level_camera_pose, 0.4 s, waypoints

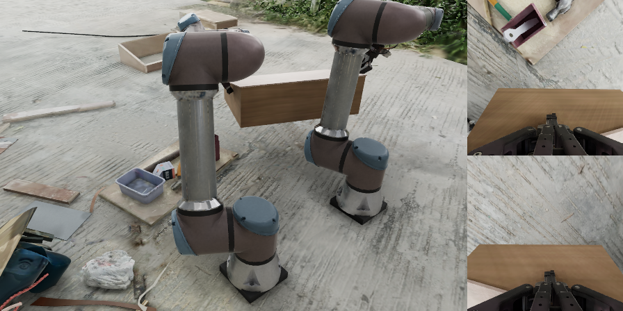R 503 566 1483, -48 87 -12, 24 0 -97, 0. L -12 567 1349, 47 87 12, -25 0 97, 0. Camera 845, 0 54 84, 100 -1 0
R626641621452587488524500403000 L497642587547587512475500597000

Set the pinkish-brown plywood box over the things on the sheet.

R621641620451586487525500403000 L495641584548587513474500597001
